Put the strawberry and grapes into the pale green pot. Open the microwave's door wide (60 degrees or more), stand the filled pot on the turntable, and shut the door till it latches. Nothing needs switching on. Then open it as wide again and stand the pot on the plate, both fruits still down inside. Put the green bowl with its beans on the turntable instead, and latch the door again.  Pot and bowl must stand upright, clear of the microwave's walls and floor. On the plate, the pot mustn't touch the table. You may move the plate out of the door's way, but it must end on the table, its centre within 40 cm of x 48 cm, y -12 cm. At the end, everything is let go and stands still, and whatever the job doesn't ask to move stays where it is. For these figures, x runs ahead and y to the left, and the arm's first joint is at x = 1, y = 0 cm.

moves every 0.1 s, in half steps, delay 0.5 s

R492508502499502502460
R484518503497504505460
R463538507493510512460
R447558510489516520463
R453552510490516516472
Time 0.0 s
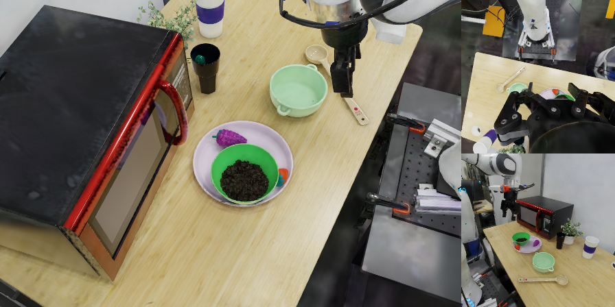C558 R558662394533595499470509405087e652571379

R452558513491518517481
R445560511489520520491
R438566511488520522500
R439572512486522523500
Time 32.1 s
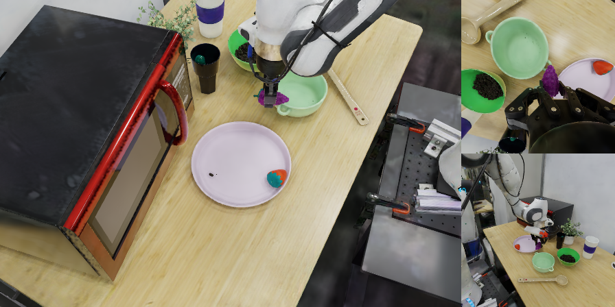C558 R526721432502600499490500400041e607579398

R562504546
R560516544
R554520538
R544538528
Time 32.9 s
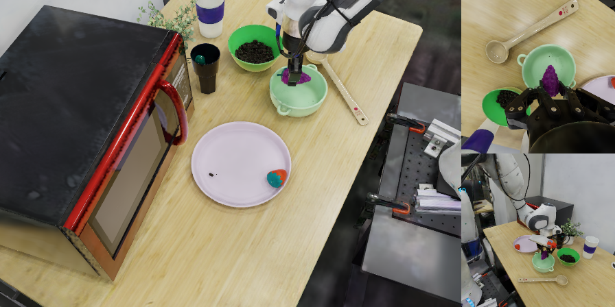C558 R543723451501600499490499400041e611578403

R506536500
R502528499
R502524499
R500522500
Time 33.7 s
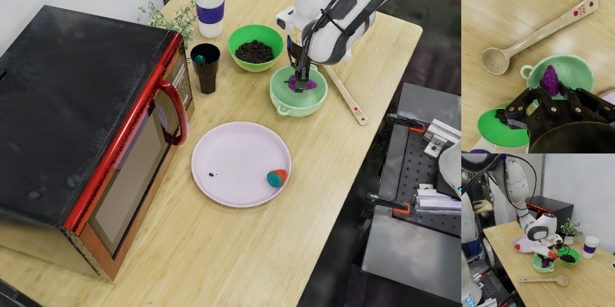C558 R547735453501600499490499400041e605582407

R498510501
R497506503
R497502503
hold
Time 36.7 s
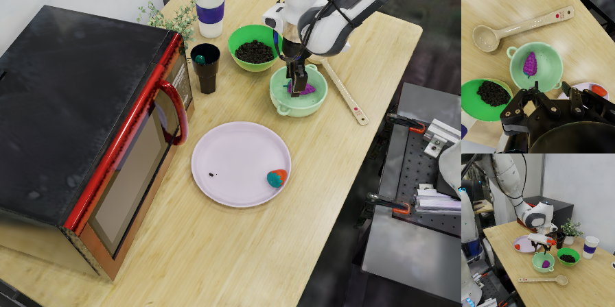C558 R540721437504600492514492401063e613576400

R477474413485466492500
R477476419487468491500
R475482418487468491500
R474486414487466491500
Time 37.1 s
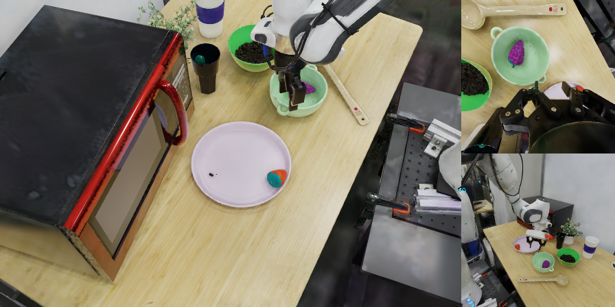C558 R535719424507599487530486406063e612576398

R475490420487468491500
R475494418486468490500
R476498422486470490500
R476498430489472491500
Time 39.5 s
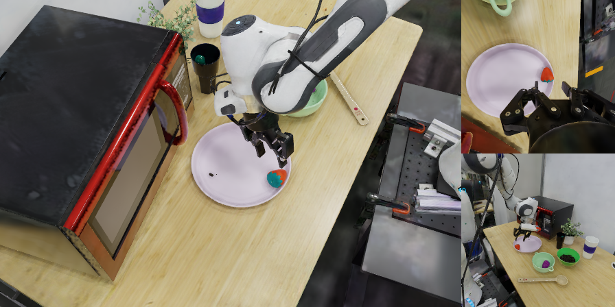C558 R524724387524594476568466435063e599583395

R506494505
R504496505
R504496505
R503496503
R502496501
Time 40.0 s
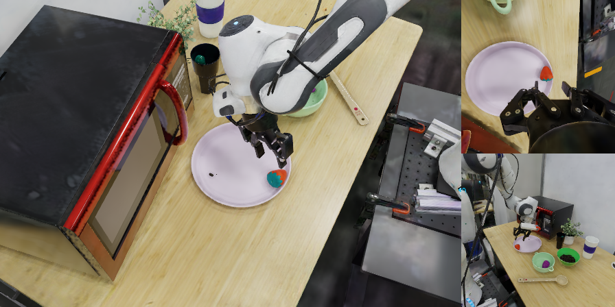C558 R524723386525594476569465436063e598583394

hold
hold
hold
hold
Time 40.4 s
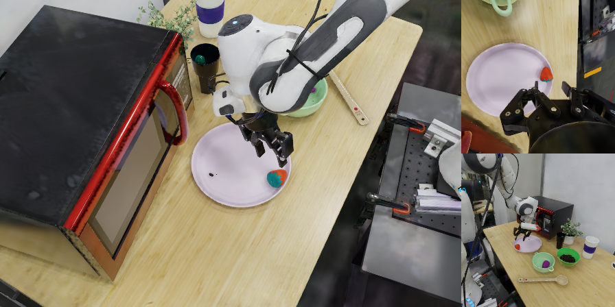C558 R524723387526594476568465436063e599583394

hold
R504502499
R504502499
R504502499
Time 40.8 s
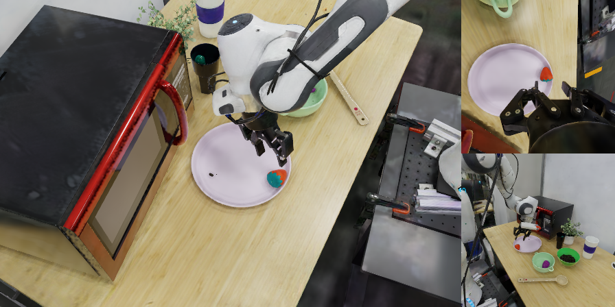C558 R524722387526594477568465435063e599583394

hold
hold
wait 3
R499506498
R501514498499502502500
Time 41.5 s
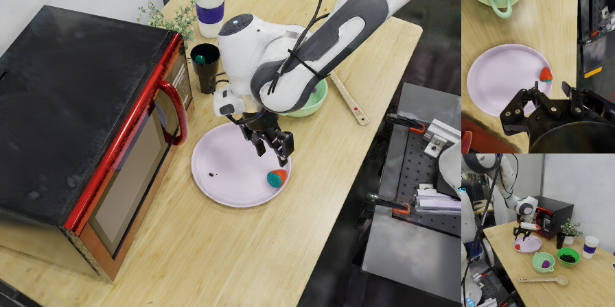C558 R525722386526594477568465435063e599582394

R505534494499504502500
R505552490499506502500
R504562486499506502500
R501566483499506502500
R499562482496506501500
R494552481496506501500
R491544484496506501500
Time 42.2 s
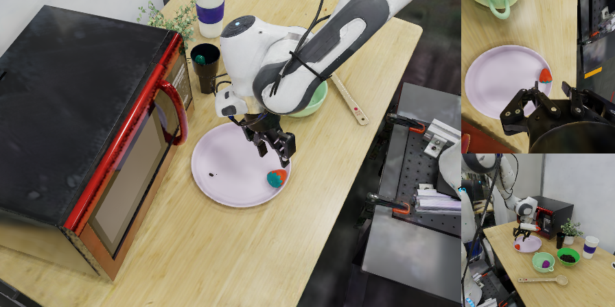C558 R527724387526594477568466435063e598583394

R489538485497504503500
R489534485
R491534484
R491530486
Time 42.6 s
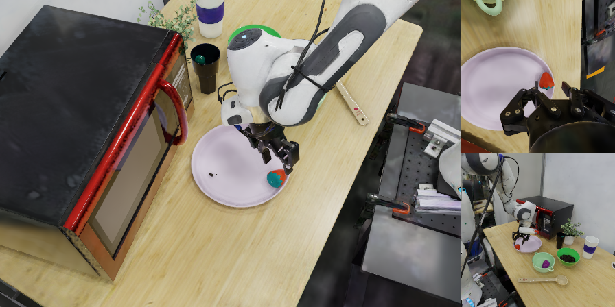C558 R529731386526594478567466434063e597584394

R491530486496504501500
R491530486496504501500
R490526486496504501500
R488522487497504503500
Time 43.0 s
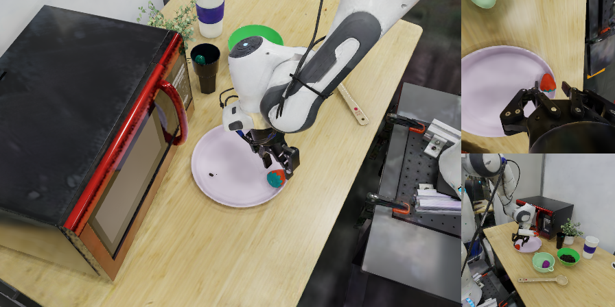C558 R529734385526594478567466434063e594586395

R486520490497504503500
R486518490497504503500
R488516489496504501500
R488516489496504501500
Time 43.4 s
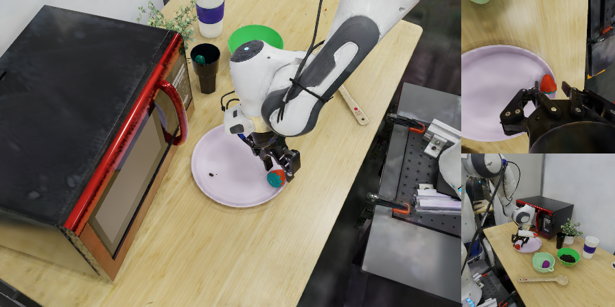C558 R530736384526594478567466434063e593586395

R489516491
R490512495
R491506499
R492500500
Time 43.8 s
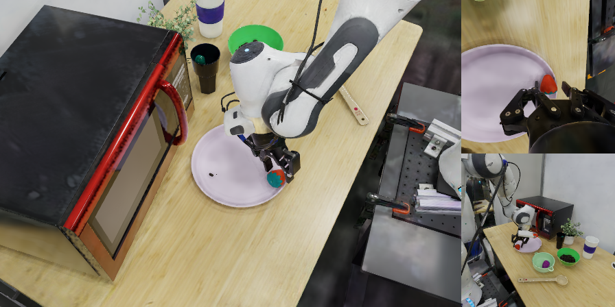C558 R530737384525594478567466434063e593587395

R492498500
R496496501
hold
hold
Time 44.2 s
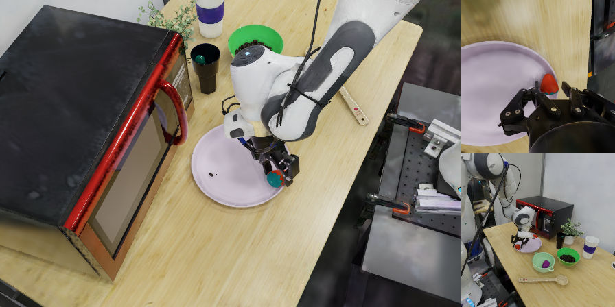C558 R529739383525594476566466433063e592588395

R504498501
R504498501
R504498501
R504498501
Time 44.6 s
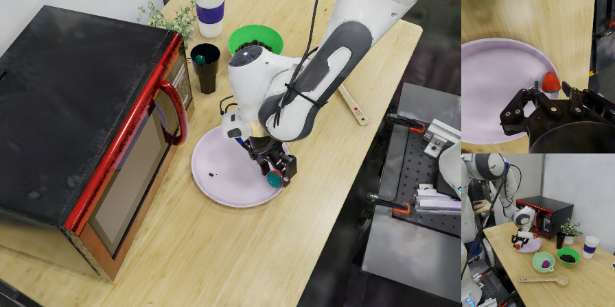C558 R528739383524594476566466433063e591588395

R504498501
hold
hold
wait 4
R500498500500500500460
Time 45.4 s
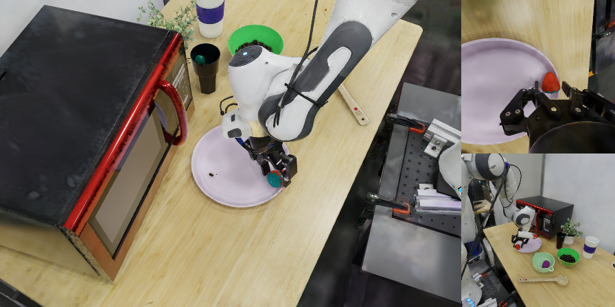C558 R528739383525594476566466433063e591588395

R500498500500500500460
R500498500500500500460
R500498500500500500460
R498500501501500502460
R499502502501500502461
R499502502501500502461
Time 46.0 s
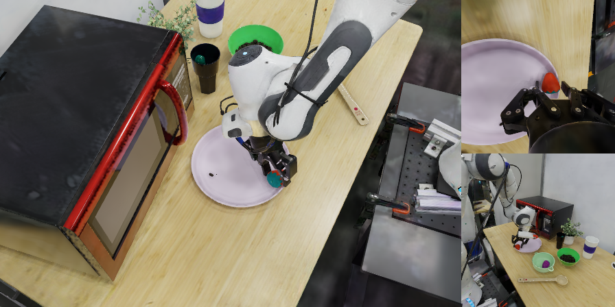C558 R528739383525594476566465433050e591588395

R498502501501500502461
hold
hold
hold
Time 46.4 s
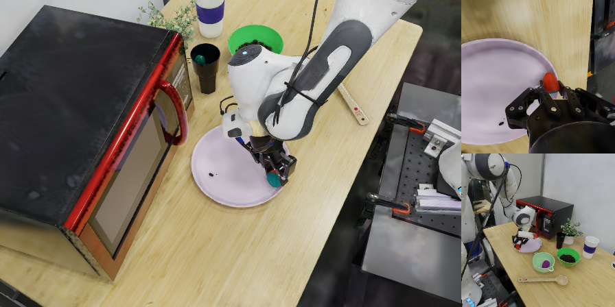C558 R529738383525594476566465433039e591588395

hold
R502492499
R502484499
R502458499
R502434499
R506414498
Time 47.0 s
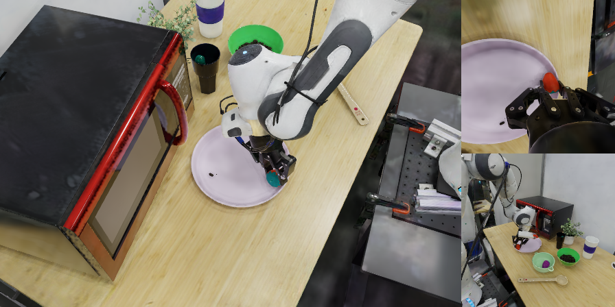C558 R528738383525594476566465433039e592588395

R510400499
R515412500
R517430501
R521458500
R520478498500504494490
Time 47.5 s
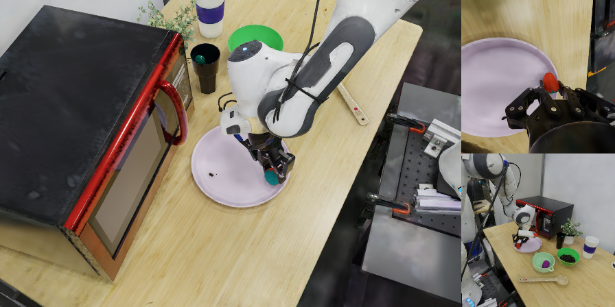C558 R527734383523594476567466434039e594586395

R520488498500504494490
R518492499500504494490
R516492499501504496490
R516490497501504496490
